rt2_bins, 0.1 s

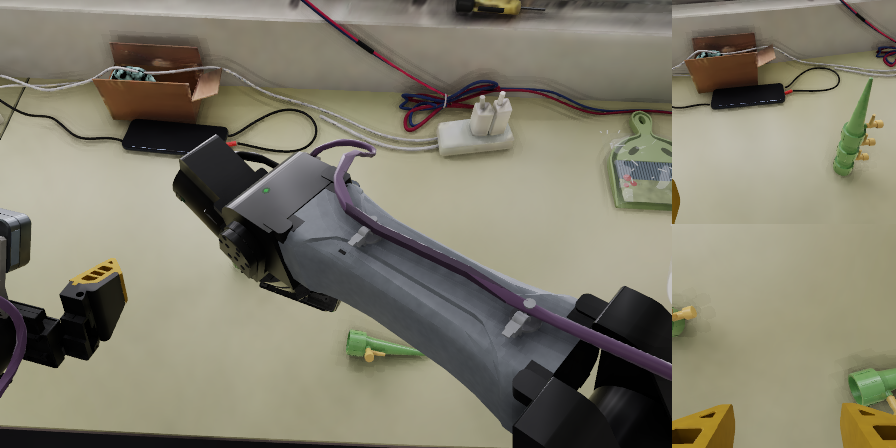R 298 61 132, 39 -7 -92, -29 -95 -5, 42. L 237 278 237, 93 -17 -32, -18 -98 1, 93. Camera 1 7 699, 53 4 -84, 8 -100 0

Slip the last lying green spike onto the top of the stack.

0 125 123 126 131 134 115 150 128 128 128 128 128 128 0
